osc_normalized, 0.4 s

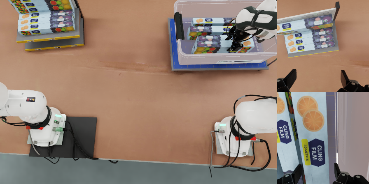R 459 -488 164, -2 20 -98, -100 -4 1, 69. L 532 495 518, 5 3 -100, 0 -100 -3, 89. Camera -196 -1 1142, 33 1 -94, 5 -100 0

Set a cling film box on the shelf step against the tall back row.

[0.000, 0.000, -0.007, -0.006, 0.009, -0.037, -0.53, 0.000, 0.000, 0.000, 0.000, 0.000, 0.000, -1.00]
